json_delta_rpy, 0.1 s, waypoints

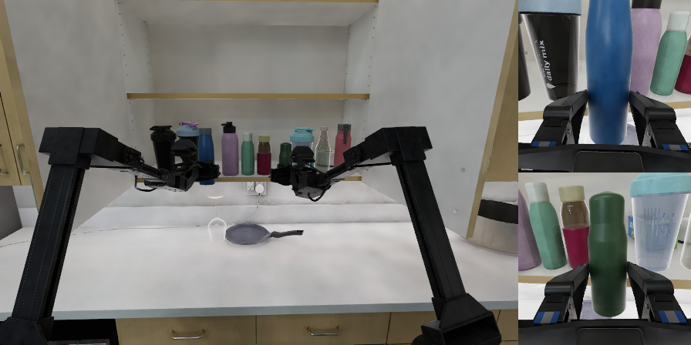R 656 -149 396, 99 9 11, 9 -100 -3, 47. L 658 134 408, 97 -22 5, -22 -97 3, 51. Camera -286 13 627, 96 -7 -25, -7 -100 0

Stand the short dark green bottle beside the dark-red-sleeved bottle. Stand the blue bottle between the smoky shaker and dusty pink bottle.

{"right": {"position": {"x": 12.3, "y": 3.1, "z": 20.0}, "rotation": {"roll": -0.8, "pitch": -6.6, "yaw": -2.0}, "grip": 0.40}, "left": {"position": {"x": 10.1, "y": 1.3, "z": 22.0}, "rotation": {"roll": -0.5, "pitch": -6.0, "yaw": 0.5}, "grip": 0.50}}
